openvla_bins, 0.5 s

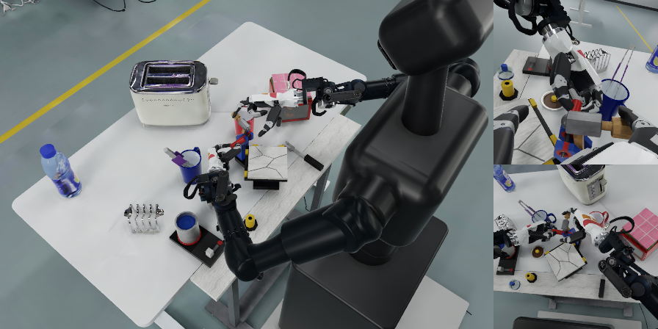R 0 -121 1257, -61 77 -15, -79 -58 21, 89, tips -15 78 203, -18 188 212, -23 117 143, -43 121 142, -62 127 142. L -36 -57 1284, 72 -54 44, -62 -20 76, 16, tips 1 128 182, 6 170 182, 14 135 130, 34 139 128, 53 146 128. Camera 1135, 0 -59 -81

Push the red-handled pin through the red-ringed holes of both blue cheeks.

128 128 128 128 128 128 220 128 128 128 128 128 128 128 128 128 128 128 128 128 128 128 129 128 128 128 128 129 102 128 122 129 128 133 130 128 128 128 128 128 128 128 128 128
